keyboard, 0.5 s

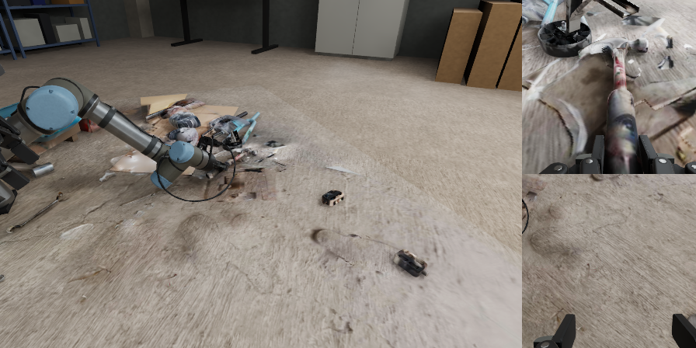R -383 264 456, 45 88 18, 40 -2 -92, 88. L -166 661 1196, 38 58 72, 89 0 -46, 35. Camera 688, 0 50 86, 100 0 0

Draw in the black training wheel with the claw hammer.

L> d16 f1 w2 e13 x35
